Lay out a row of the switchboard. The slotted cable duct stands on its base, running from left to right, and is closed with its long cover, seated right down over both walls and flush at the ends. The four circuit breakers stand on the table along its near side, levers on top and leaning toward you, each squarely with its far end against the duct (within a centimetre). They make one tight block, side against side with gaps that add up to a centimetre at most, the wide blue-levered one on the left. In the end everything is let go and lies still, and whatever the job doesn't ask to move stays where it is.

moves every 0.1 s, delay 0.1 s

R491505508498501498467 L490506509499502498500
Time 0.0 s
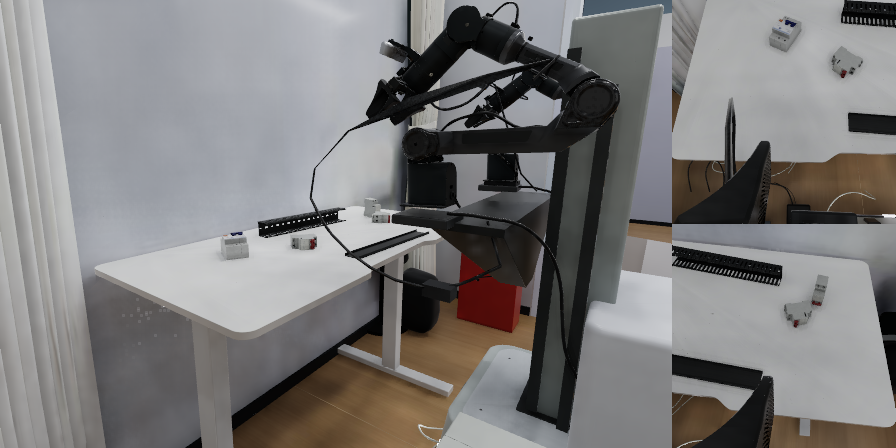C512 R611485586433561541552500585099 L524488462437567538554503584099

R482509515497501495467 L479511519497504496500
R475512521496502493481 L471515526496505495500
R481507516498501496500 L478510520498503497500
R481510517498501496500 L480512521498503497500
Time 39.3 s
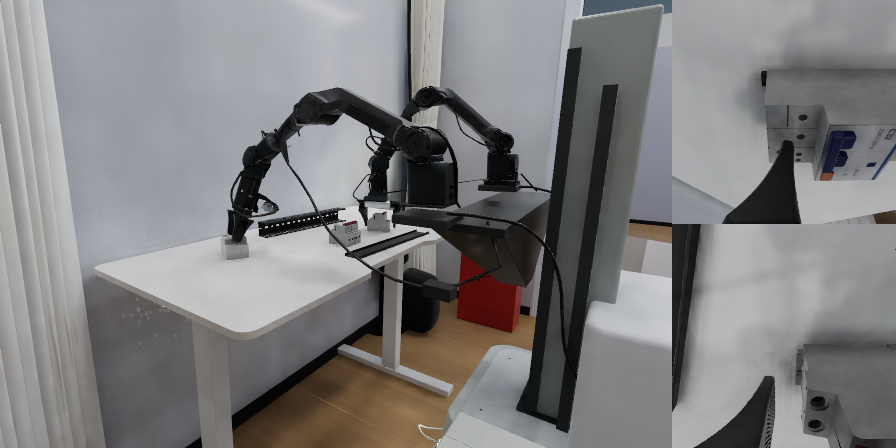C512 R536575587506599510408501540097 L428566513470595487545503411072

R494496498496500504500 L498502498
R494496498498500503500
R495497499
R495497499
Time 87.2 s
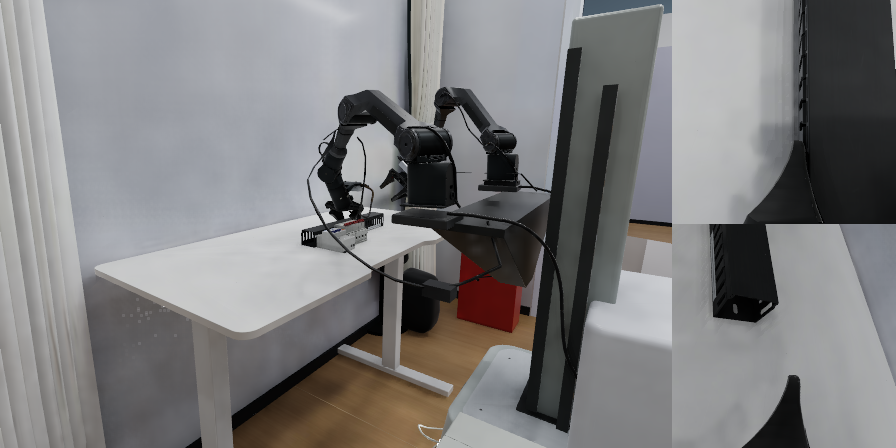C512 R547549633419556481447445564069 L514570576531585542582499442060

L497492505
L498479502500500501500
L498465499499500502500
L499453488493501505500
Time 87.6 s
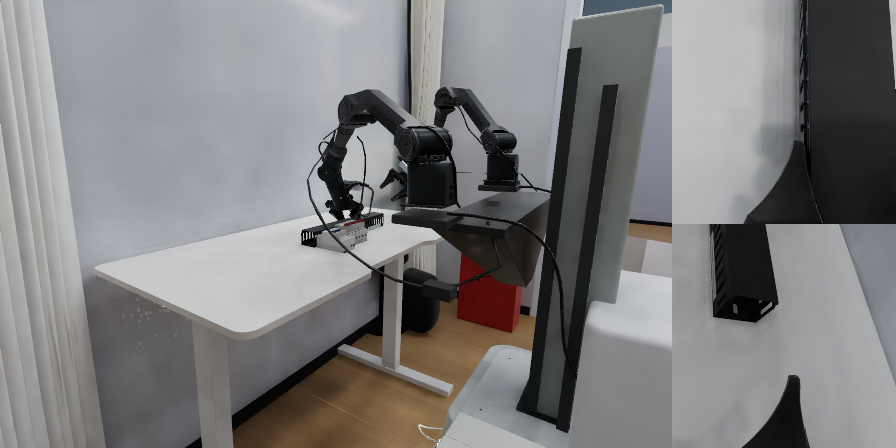C512 R547549633419556481447445564069 L513568576530585543582500442060

L501449478488502507500
L503451468483502510500
L503453463481502512500
L503456460480500514500
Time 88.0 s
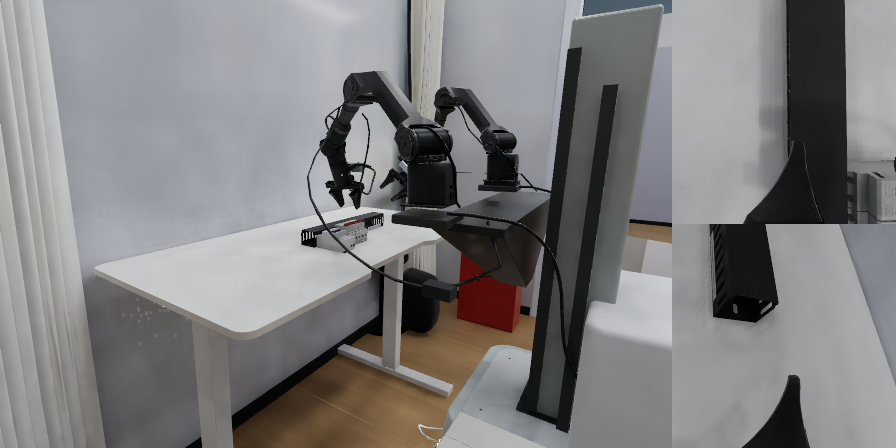C512 R547549633419556481447445564069 L513552571524592532580500441060

L502457459481499515500
L501458459481498516500
L500458459482497516500
L499471471488498511500
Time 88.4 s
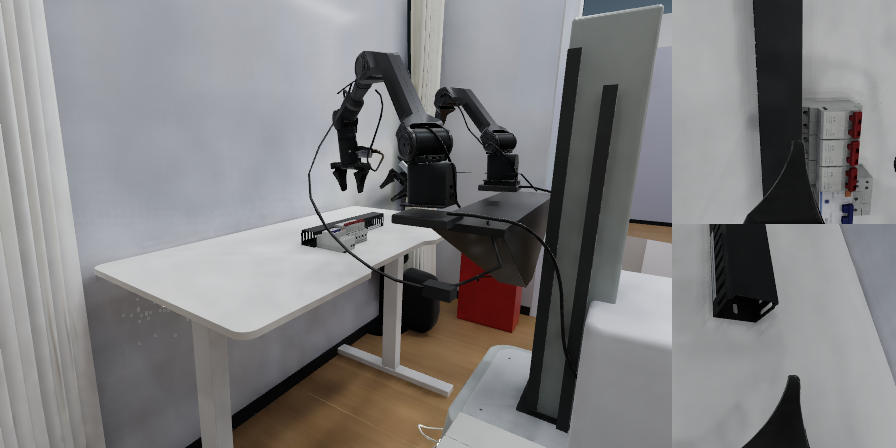C512 R547549633419556481447445564069 L514537559508599513580501440060

L498485483493498507500
L497495492497499503500
L498498495
L499497496
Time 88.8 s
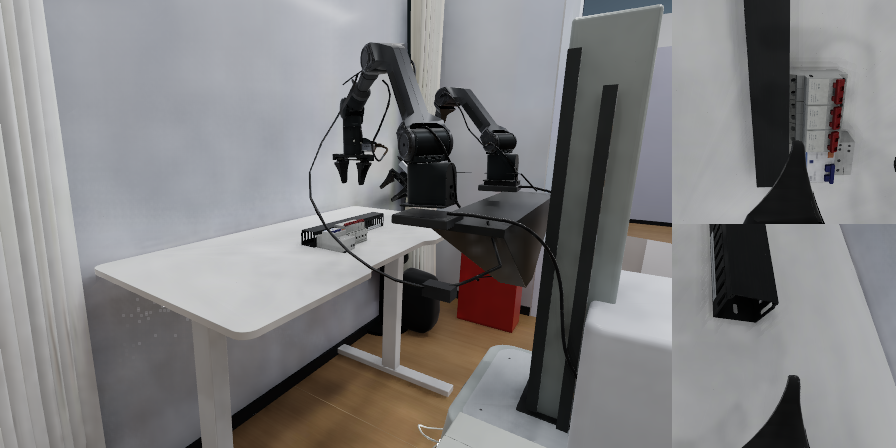C512 R547549633419556481447445564069 L514532554502600506580502441060

L499497497
L499497497
L499498499
hold
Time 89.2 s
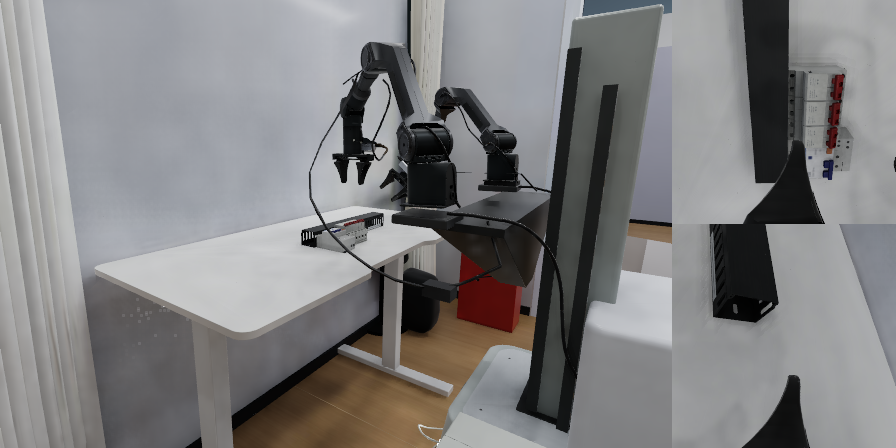C512 R547549633419556481447445564069 L514532554501600505581502441060

hold
hold
hold
hold
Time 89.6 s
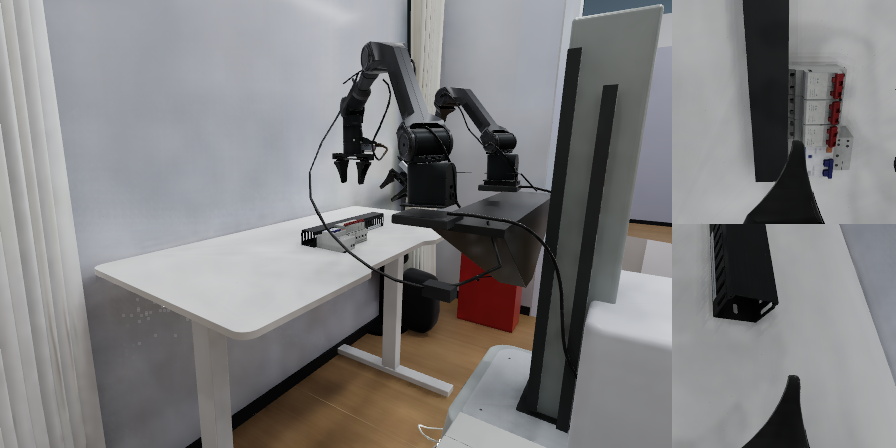C512 R547549633419556481447445564069 L514532554500600505581503441060

hold
hold
hold
hold
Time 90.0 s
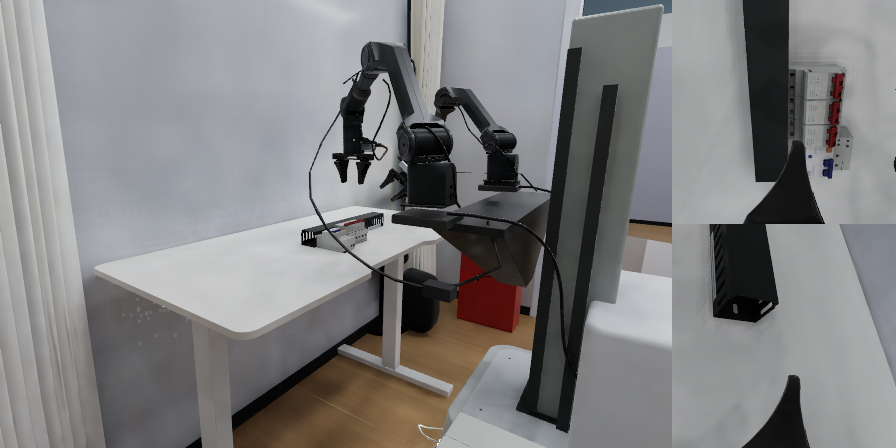C512 R547549633419556481447445564069 L514532554500600505581503441060

hold
hold
hold
hold
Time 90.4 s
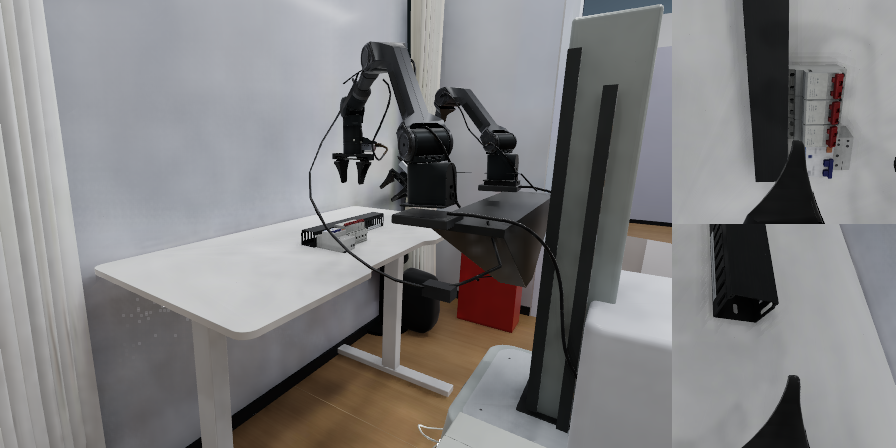C512 R547549633419556481447445564069 L514532554500600505581503441060

done
